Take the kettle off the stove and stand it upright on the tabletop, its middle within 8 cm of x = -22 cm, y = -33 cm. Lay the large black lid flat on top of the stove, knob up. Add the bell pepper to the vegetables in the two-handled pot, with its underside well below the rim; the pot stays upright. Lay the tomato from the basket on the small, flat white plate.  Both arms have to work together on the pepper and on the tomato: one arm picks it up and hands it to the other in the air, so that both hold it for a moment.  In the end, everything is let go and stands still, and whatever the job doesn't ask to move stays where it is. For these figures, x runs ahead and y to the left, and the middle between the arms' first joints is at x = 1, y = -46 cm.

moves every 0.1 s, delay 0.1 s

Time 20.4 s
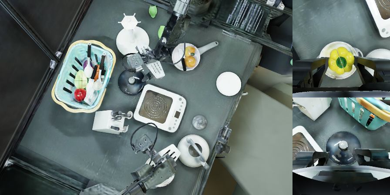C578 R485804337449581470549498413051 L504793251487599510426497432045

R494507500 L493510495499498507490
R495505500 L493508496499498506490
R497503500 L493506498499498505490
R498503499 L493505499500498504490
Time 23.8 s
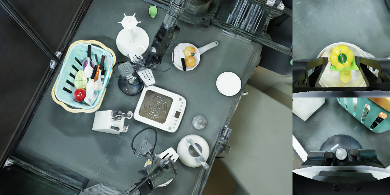C578 R477814334450582471549499413024 L502808249481598509428492431055

R500500500500500500477
R501501500500500500477
hold
hold
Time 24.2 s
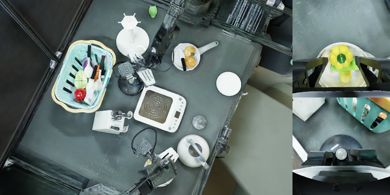C578 R477814334450582471549499413024 L502808249481598509428492431055

hold
hold
R498491503 L500485500
R495483507 L501471501
R493472508 L500454502501497499500
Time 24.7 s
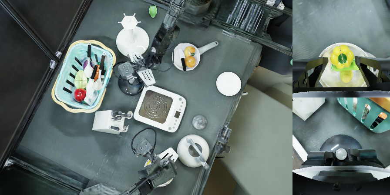C578 R477813334451582472550500413024 L502805249480598508428491431055

R493466507498500500490 L500445503503495498500
R497468501498498500490 L494447505505492498500
R500471495498496500490 L488452506506489498500
R502475492498495500490 L485456508506487498500
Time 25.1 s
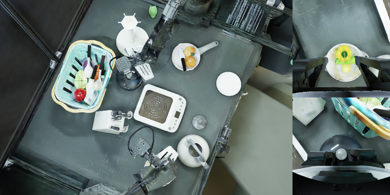C578 R475804336452583471552500415024 L500789249479597510434494425055

R506476488498494500490 L480460512506486498500
R510477483498493500490 L476463515506486498500
R513478480498492500490 L474465516506486498500
R519482475498490501490 L472468518505486498500
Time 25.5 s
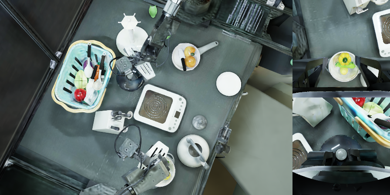C578 R478798333455583468558500419024 L492777253479597512448499415055

R522484472497490501490 L471470520505486498500
R523485471498489501490 L469473521505486498500
R524489470498489500490 L468475523504487499500
R525493470499489500490 L468478523504488499500
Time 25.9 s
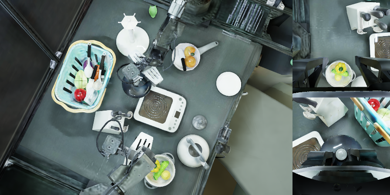C578 R485795325458582461567499426024 L482769259478597512463503407055

R525497471499489500490 L467480524504487499500
R526502472499489500490 L467482524503487499500
R526504472499488500490 L466483526503487499500
R526506472499488500490 L467485526502487500500
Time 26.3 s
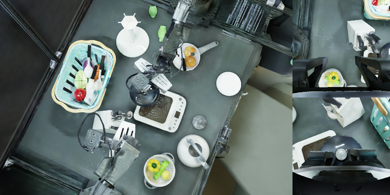C578 R493796316463582457576499435024 L471764267477597512478506403055

R524506475499489500490 L467489527501487500500
R522506478499491500490 L467491528501487500500
R519506480499492500490 L466492529501487500500
R516504484499492500490 L467493529501488501500
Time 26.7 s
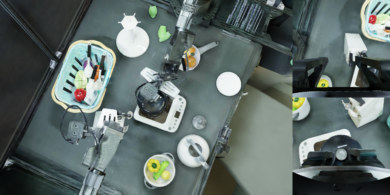C578 R500799309468583454582499443024 L459761276475597508494507400055

R513503488499493500490 L466494530501488501500
R511502490499495500490 L467496530500488501500
R508500491498496500490 L467498530500487501500
R506498493498497501490 L467499530500487501500
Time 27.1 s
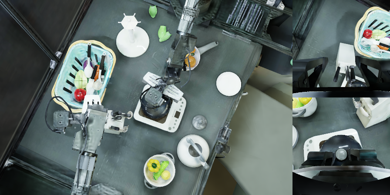C578 R502800307471583452585499447024 L449761286474596504509506401055

R504497495 L467499530500487501500
R504498497 L467501530499487502500
R504498497 L467503530499486502500
R504498497 L468503530499487502500
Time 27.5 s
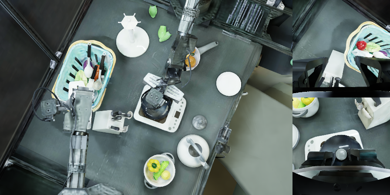C578 R502800306471582451585499448024 L438763296472596497525504403055

R503499498 L468505530499486503500
R502498498 L470507530499486503500
R501499499 L471509529499487503500
L472512528499487504500
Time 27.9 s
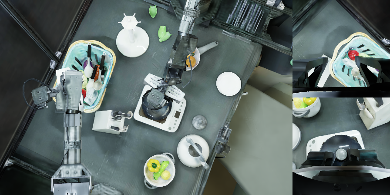C578 R503800306471582450586499449024 L429767306471595489540502408055

L475514525498487504500
L480512521499488503500
L484508516499491503500
L488506511500493503500
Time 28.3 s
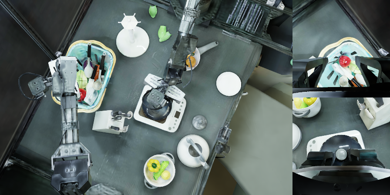C578 R503800306471582450586499449024 L423774314469593481552500415055

L491505508500494503500
L494505506501495502500
L494502504501495502500
L495501504501496502500
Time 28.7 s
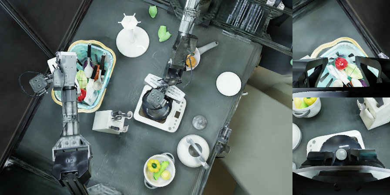C578 R503800306471582450586499449024 L421779316469592478557500418055

L494500504501497502500
L495499504501497502500
L495499504501496501500
L495497503502497501500
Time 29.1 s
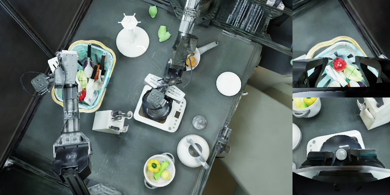C578 R503800306471582450586499449024 L421782317468592475560499420055

L495494502
L496492501
L496491501
L496493500
L497492501
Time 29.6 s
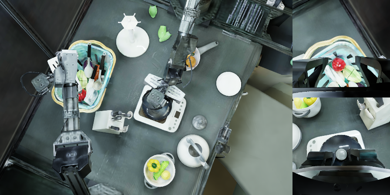C578 R503800306471582450586499449024 L420782317468592475561500421055

L498493501
L499493500
L500494500
L500495500
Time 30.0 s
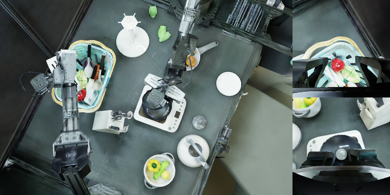C578 R503800306471582450586499449024 L420782318468592476561501421055

L499496500
L500498500
hold
hold
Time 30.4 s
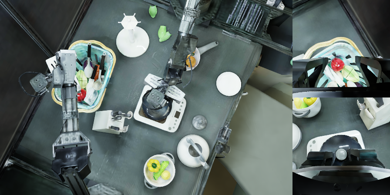C578 R503800306471582450586499449024 L420781318468592477561501421055

hold
R500505500501500500507 L507513498
R499510500 L513524498
R500514500 L516537498
R501517501 L516542499
R500517503 L513544500
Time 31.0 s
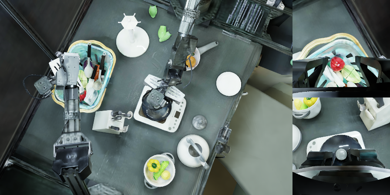C578 R503801305471581449586499448025 L422788318468592479563504422055

R501516504 L511546499497501500500
R501514504 L508538498496501500500
R502512504 L508535497496502499500
R502511505 L508534497496502499500
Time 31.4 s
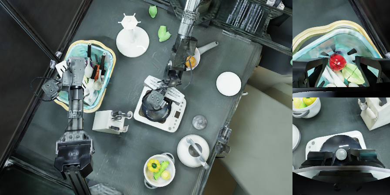C578 R503802304471581449586499449025 L424797319468592480562505422055

R501510505 L507529496496501499500
R501510505 L508528496496501500500
R502510504 L507528495495501500500
R501507503 L507528496496502500500
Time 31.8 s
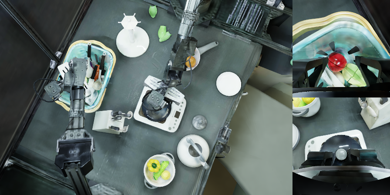C578 R503804305471582450586499449025 L424802320468592480563505422055

R500505503 L507523495496502499500
R501503502 L506522494496501499500
L506522495496501499500
L507523494495501499500
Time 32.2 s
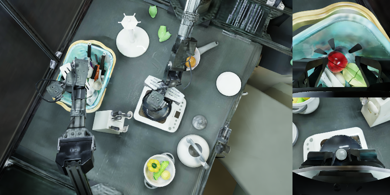C578 R503805306471582451586499449025 L425805320468592480562505422055

L507523494495501500500
L507523494496501500500
L507521494496502499500
L506519494496502499500
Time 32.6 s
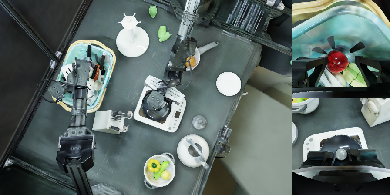C578 R503805306471582451586499449025 L425808320467592479562505422055

L504518494496501499500
L505518494496501499500
L505518494495501499500
R500500499499500500526 L505517494496501499495
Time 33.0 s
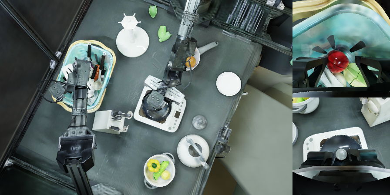C578 R503805306471582451586499449025 L425809320467592479562504422055

R500500500500501500526 L504513494497501499495
R500500500500500500517 L504509496497501500494
L503506497498501500494
L503506497498501500495
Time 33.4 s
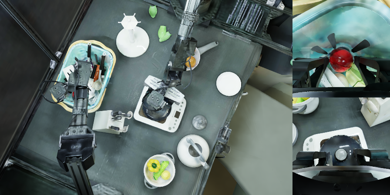C578 R503805306471582451586499448050 L426811320467592478562503421050

L503506497498500500494
L503505497498500499507
L502505497
L502505497
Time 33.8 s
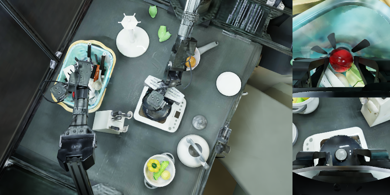C578 R503805306471582451586499449050 L426811320467592478562503421049

L502505498
L502505498
L502505497
L502505497
L502505497
L502506497
L502505497
R503488505500501501500 L501493497
R506476509499501502500 L500481496
R512466514497502505500 L498469497
R516465516495503508500 L496456501
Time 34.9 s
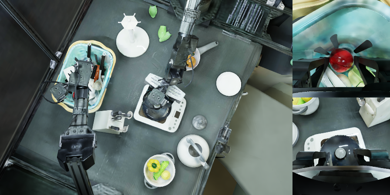C578 R504800308468581450585500447050 L426809317468591474562499421049

R518471517495503509513 L501447504507505502500
R518475516496501509513 L505445506511508502500
R514480514497501508508 L507450506512509502500
R515482514497501507500 L516457505512511503500
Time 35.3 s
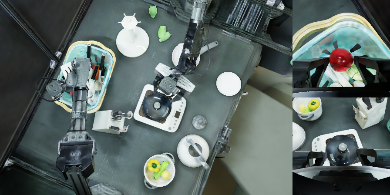C578 R511790313460575447582504444063 L428795318466592483557506418050

R517483515496502507500 L521460505512512503500
R519483515496502508500 L525459505512512503500
R522484515495501508500 L530462505512512503500
R523484516495502509500 L531466505511512503500
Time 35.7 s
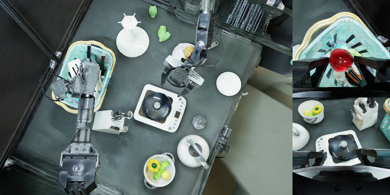C578 R517785318453568444580507441063 L436784320462592499545517412050

R524485517494502509500 L533467506512513504500
R515490512497501507500 L522476504508508503500
R517492512496501507500 L523479503508508502500
R520492514494503507500 L527479503509509502500
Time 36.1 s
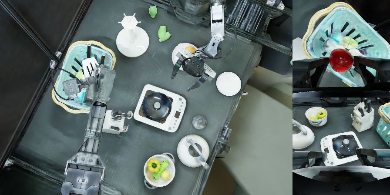C578 R524780322447561441578509438063 L446777321460591512533526409050

R529490515493502509500 L534476505511511503500
R520493510495501507500 L526481503509508502500
R516496509496501506500 L527483503508509502500
R514496509495503506500 L528483503509509503500
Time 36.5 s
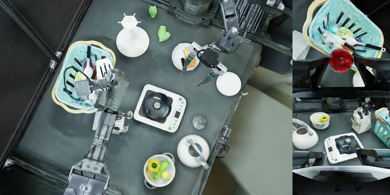C578 R533778325442553438576509436063 L457773322460588524523535409050

R519497510494502507500 L536482504511511504500
R514500507496501506500 L529484502508509502500
R508501505498501505500 L528487502508509502500
R505502503498502504500 L529488502509509503500
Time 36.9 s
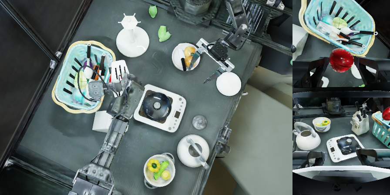C578 R538776328439547436575508434063 L468770323461585536512543411050

R506503503498501505500 L537487503510512503500
R505502502498500504500 L530488502508510502500
R502502502499500503500 L529491501508509502500
R499502502 L530492502509509503500
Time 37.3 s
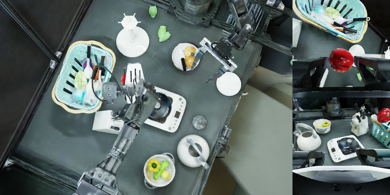C578 R541776328438544435574508433063 L479769324463580547501551414050

R498503502 L538492502510512503500
R498503502 L530492501507510502500
R499502501 L528495500507509502500
L530498501508510503500
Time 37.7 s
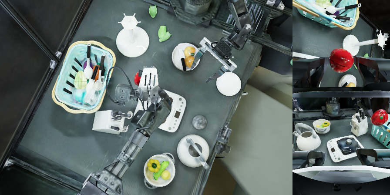C578 R540777328437543436574508433063 L491769324467575557490558419050

L539501500509513504500
L530500500506510503500
L529505500505510503500
L530507501506510504500
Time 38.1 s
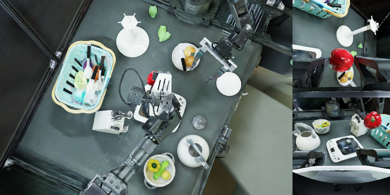C578 R540777328437543436574509433063 L502769323473569567479564426050

L538510500508513504500
L530507498506510503500
L528508498506510503500
L528510499506510504500
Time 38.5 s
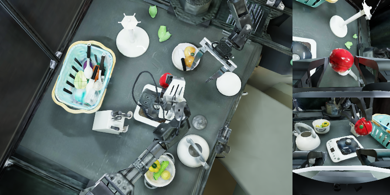C578 R540777328437543436574509433063 L513771322480563575470569434050

L531512499506512504500
L527509498505510503500
L521508499505509503500
L517508499505508503500
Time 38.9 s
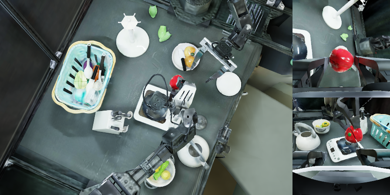C578 R540777328437543436574509433063 L523775321487558580461572442050

L515509499504507503500
L514506499504506502500
L511505499503505502500
L509504500503505502500
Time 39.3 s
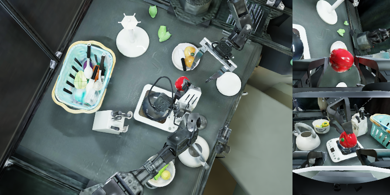C578 R540777328437543436574509433063 L527778321492554583456573448050

L508504500502505502500
L508504500502504502500
L508504500502504502500
L507503499502503502500
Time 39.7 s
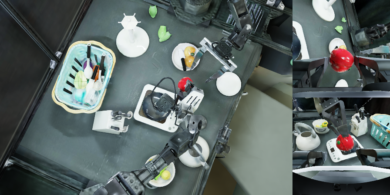C578 R540777328437543436574509433063 L530779321495553585454574451050

L504501500501502502500
hold
hold
hold
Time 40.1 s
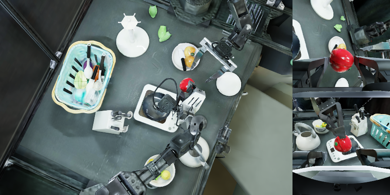C578 R540777328437543436574509433063 L531780320496552585453574452050

R491504496
R482509492
R483507493 L500498501
R483507491 L501498501
R486508489
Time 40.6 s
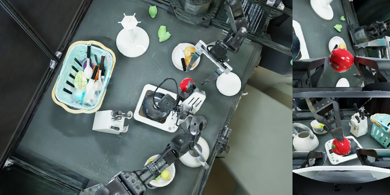C578 R536779326437543435574509434063 L531780320496552585451573452050

R485508489
R489505492
R492503492 L501498501
R493502492 L501498501
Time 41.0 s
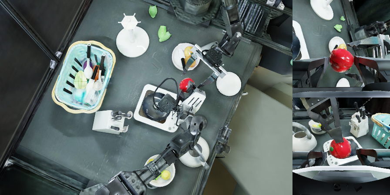C578 R533782324437543436574510434063 L531780320495552585451573452050

R492502492
R491501492
R493500491
R492500490
